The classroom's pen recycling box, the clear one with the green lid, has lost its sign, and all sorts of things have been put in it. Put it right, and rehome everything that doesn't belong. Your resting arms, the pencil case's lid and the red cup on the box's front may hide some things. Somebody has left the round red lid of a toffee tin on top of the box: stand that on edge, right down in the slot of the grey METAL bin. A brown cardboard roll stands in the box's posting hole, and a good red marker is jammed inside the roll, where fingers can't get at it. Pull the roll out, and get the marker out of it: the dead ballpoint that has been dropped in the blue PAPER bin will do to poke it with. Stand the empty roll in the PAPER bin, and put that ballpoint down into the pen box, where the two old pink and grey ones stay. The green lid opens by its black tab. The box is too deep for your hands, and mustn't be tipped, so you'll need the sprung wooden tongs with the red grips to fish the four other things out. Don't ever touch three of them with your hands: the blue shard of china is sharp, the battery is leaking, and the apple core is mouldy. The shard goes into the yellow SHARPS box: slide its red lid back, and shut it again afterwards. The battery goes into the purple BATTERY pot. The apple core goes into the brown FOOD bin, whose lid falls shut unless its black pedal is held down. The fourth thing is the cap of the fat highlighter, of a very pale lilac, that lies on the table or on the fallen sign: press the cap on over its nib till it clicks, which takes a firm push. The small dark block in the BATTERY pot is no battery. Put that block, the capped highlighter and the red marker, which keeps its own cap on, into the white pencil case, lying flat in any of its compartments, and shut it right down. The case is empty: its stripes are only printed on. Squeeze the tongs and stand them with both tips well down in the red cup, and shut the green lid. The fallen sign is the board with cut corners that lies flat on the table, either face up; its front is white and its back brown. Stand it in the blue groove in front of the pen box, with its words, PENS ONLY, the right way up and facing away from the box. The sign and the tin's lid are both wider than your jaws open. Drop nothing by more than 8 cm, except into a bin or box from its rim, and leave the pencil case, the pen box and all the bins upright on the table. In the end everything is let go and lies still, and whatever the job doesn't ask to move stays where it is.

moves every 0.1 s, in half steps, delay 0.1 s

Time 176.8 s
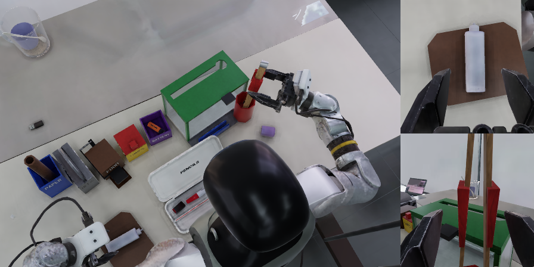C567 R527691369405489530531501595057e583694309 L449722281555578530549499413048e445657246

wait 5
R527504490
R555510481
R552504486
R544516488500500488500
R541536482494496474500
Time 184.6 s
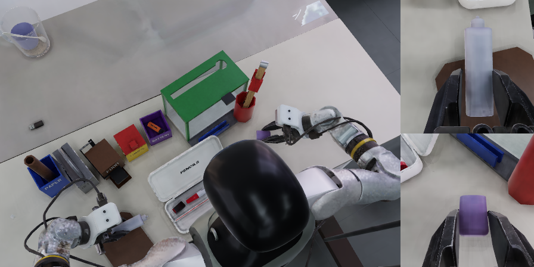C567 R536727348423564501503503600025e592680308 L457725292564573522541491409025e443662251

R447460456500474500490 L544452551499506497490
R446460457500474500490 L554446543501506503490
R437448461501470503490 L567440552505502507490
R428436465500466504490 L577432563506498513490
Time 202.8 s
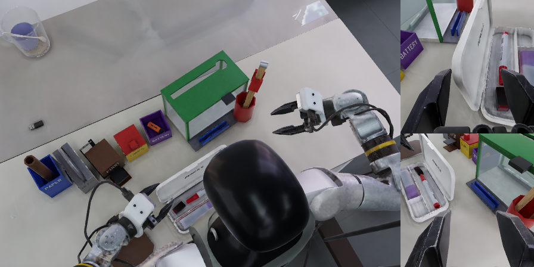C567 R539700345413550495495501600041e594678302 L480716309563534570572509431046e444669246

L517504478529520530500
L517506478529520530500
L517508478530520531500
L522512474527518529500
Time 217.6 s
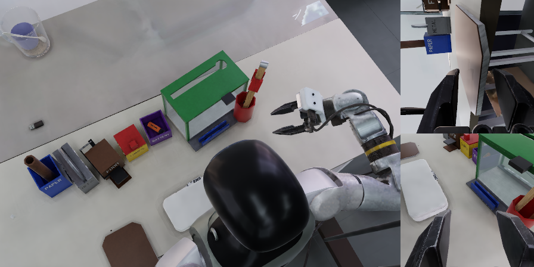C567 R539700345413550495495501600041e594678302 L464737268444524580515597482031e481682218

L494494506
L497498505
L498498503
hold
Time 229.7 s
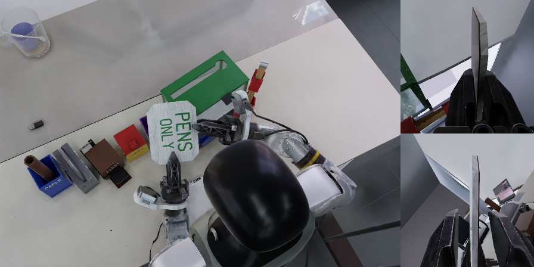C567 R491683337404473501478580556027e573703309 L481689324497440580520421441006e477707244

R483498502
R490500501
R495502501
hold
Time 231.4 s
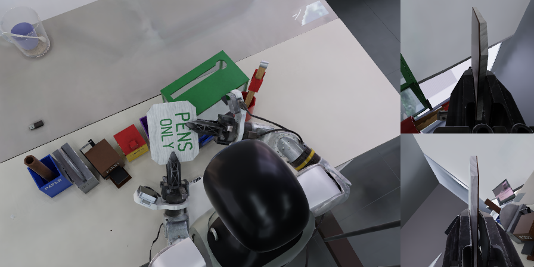C567 R489683337404473501478580556006e571704310 L481689324497440580520421441006e477707244

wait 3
L500500500500500500535
L500500500500500500535
L499500502500500500525
L499500502500500500506
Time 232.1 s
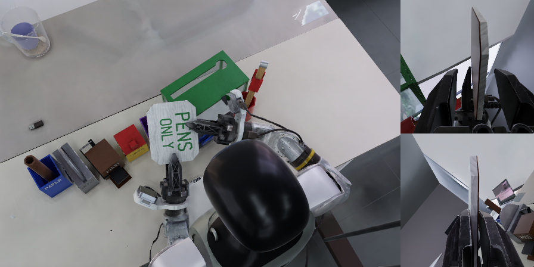C567 R488683337404473501478580556006e571704310 L481689324497440580520422441037e477707244

hold
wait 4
L491516476490506510500
L483532453478514517500
R500502500512496491495 L477536436474520522500
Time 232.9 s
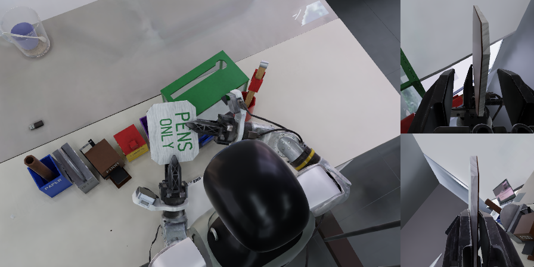C567 R488683337404473501478580556006e571704311 L481691322502443582522420444040e475705242

R497504501523492481495 L477534436476520521500
R499504502519492483495 L483518458486512513500
R499506502519494483495 L483520458486512513500
R500508504523492481495 L480526447481516517500
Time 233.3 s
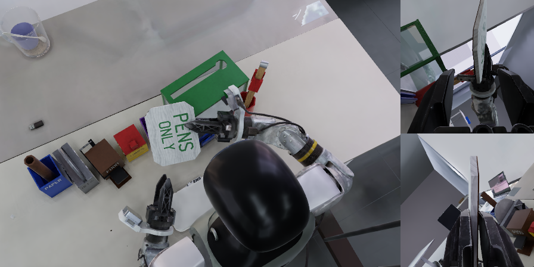C567 R488683337402481494482575564006e572701316 L478697312518457588526416453040e466694232

R499508506519494483495 L481524457483512513500
R499508506518494481495 L479526456483510513500e491458479
R500508507522494478495 L475534447478514517500e491452479
R499506509519496483495 L479530456481512517500
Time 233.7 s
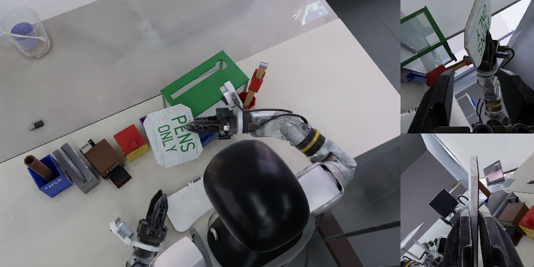C567 R488684336401494486485568572006e573697321 L476702304529468590529413460040e462686229

R499506509519496483495 L488512481491506511500
R498508511525494477495 L494502494
R500510512530492471495 L496504495
R499514509530492471495 L495502497
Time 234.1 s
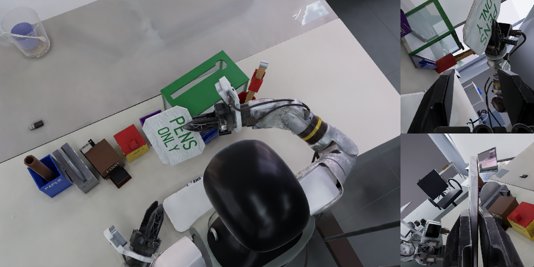C567 R487684336402508480488557581006e573692327 L474704300534475591532412464040e461682227

R501514510530492471495 L495502497
R500514512530492471495 L495502497e508502493
R501514514530494471495 L497502498e511506493
R501514514530494471495
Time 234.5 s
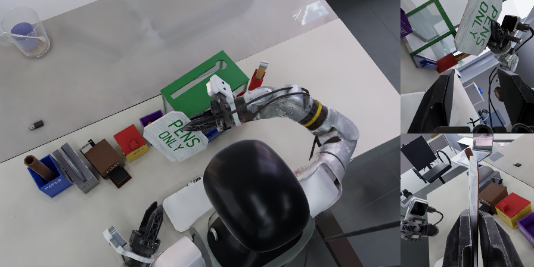C567 R487686336407528476489541591006e571684333 L474704300534475591533413464040e462682227

R501514514530494471495
R503514515530494471495
R502516517529494473495
R502516520531494474495
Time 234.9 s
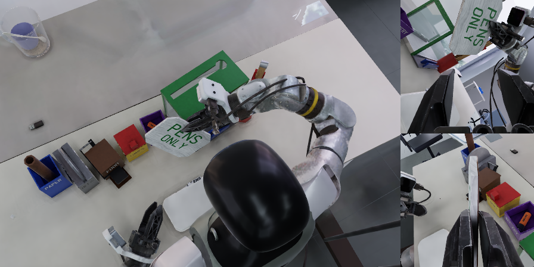C567 R487687336415548477487524596006e568677338 L474704300534476591533413464040e462682226

R502516520533494475495
R504516521534494473495
R502514520534492473495
R504514521533492475495 Le512508495
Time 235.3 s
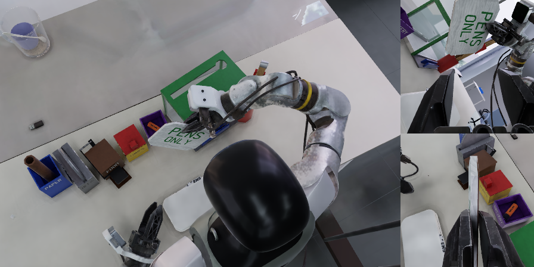C567 R487690337426564482481506598006e563671342 L474704300534476591533413465040e463682226

R507516520533492475495 Le512508495
R510518519535492476495
R514516520535490479495
R518518520535490479495
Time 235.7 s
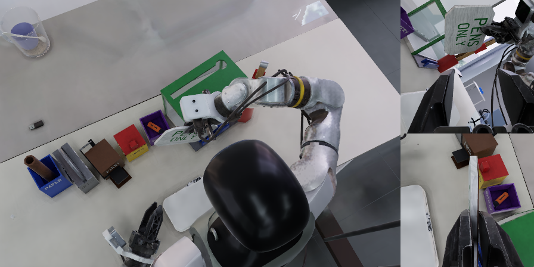C567 R489693337438578490472490595006e559666344 L474704300534476591533412465040e464683225

R529518522536488482495
R537518524538488483495
R550522525537486484495
R557522521536484486495
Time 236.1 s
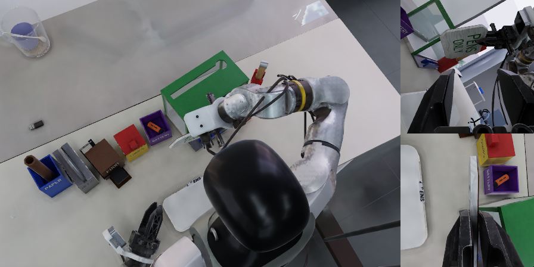C567 R496698339450587500459476588006e561662343 L474704300534476591533413465040e464683225

R538512518526490492495
R529514514522490494495
R526516519520492498495
R530516524521494496495 Le509506496
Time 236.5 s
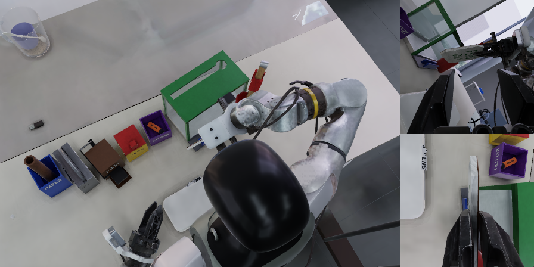C567 R505702339456590509449467580006e568659341 L474704300534476591533413464040e464683225

R523512520518494497495 Le511508497
R511504518513498501495
R501506522508502502495
R491508523505502503495
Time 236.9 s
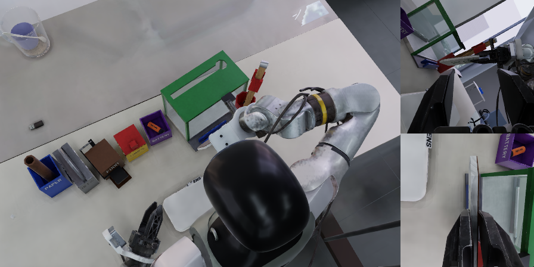C567 R509705340458590513444464574006e572658338 L474704300534476591533413464040e465684225

R491510527505504503495
R492510526505504503495e496498502
R492510526505506503495e496496502
R492510526505504503495
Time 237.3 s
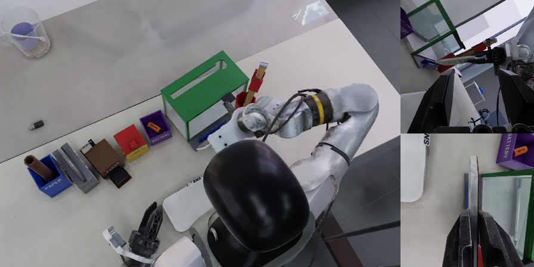C567 R509708341458590513443463573006e572659338 L474704300534476591533413464040e465684225

R496510523503506502495
R494502522505504503495
R495498520505504503495
R496496519505504503495
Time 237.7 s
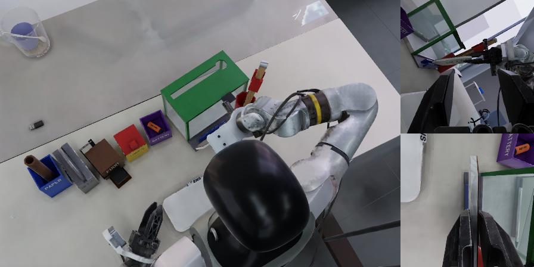C567 R508710342458590513443463573006e572659338 L474704300534476591533413465040e466684225

R496496519505506503495
R496496519503506502495
R496496519503506502495
R496496514
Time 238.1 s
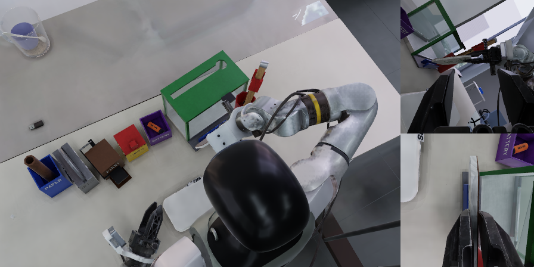C567 R508710343458590514444462574006e572659338 L474704300534476591533413465040e466684225

R498496508
R498496503
R499496502
hold
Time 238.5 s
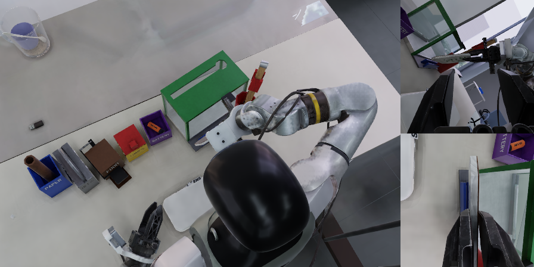C567 R508709344458589515445461574006e572659338 L474704300534476591533413465040e466684225

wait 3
R498506503
R499510506
R498514508501498498495
R499516509
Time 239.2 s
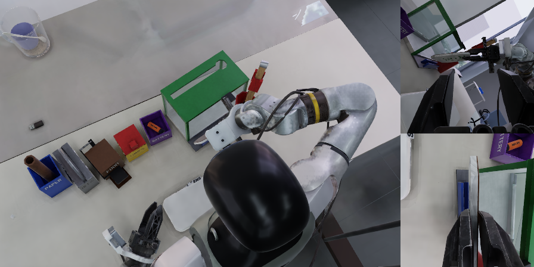C567 R507710345457589516445461574006e571660339 L474704300534476591533413465040e466684225

R500518504
R501518503
R501516498
R501514498
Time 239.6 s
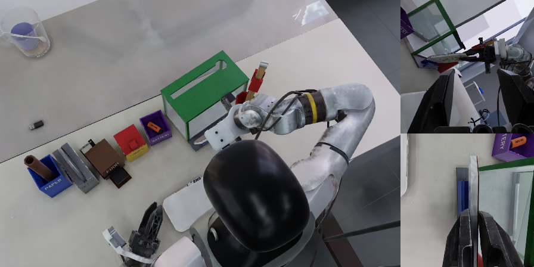C567 R507712346458589516445461574006e571661339 L474704300534476591533413465040e466684225

R503510495
R505506491
R508506491498500496495
R510506490
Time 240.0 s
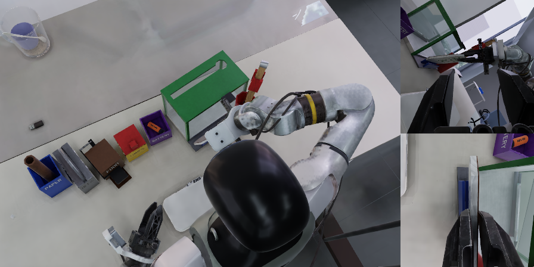C567 R508713346458589516445461574006e571661339 L474704300534476591533413465040e466684225

R508506491
R505504491
R502504497495500497495
R502504497495500497495
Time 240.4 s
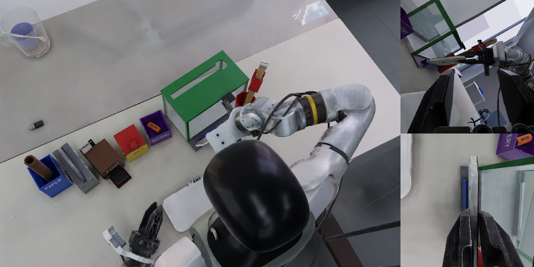C567 R508713345459590516445462574006e571661339 L474704300534476591533413465040e466684225

R497504501491500492495
R493504505485498489495
R491504511482500487495
R493506512480500486495
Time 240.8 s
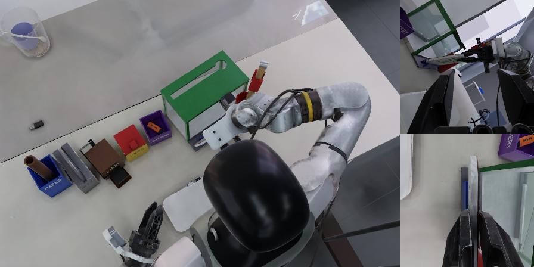C567 R507713346462592511443468576006e569661340 L474704300534476591533413465040e466684225

R492506514480500484495
R492506514481500485495
R496506511488500489495
R497508510489500491495
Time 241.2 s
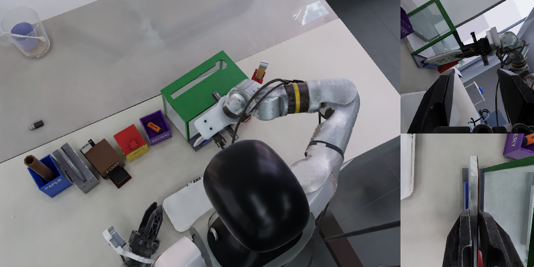C567 R505714348470595500441481578006e564662342 L474704300534476591533413465040e466684225

R496510511488500489495
R497508510489500491495
R497508510491500492495
R497508510491500492495
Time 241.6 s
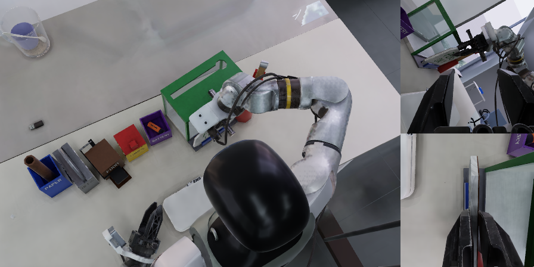C567 R504716349475596493440490580006e560663344 L474704300534476591533413465040e466684225

R498506508492500493495
R499502506
hold
hold
